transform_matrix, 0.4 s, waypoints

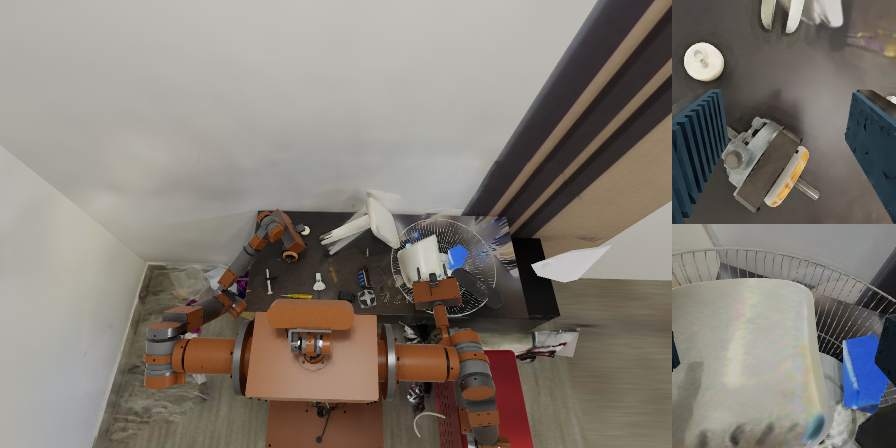R 384 -401 150, 93 -3 -37, 9 -96 28, 88. L 503 112 145, 19 -31 -93, -85 -52 0, 51. Camera -107 -49 1444, 46 1 -89, 3 -100 0
right matrix: 0.364 0.086 0.927 0.384 0.293 -0.956 -0.027 -0.401 0.884 0.282 -0.373 0.150; gripper: 0.088
left matrix: 0.486 -0.854 0.187 0.503 -0.794 -0.521 -0.314 0.112 0.366 0.004 -0.931 0.145; gripper: 0.051

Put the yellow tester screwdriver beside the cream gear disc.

right matrix: 0.364 0.086 0.927 0.384 0.294 -0.956 -0.027 -0.401 0.884 0.282 -0.373 0.150
left matrix: 0.062 -0.998 0.023 0.366 -0.922 -0.066 -0.382 0.117 0.382 0.002 -0.924 0.133; gripper: 0.034
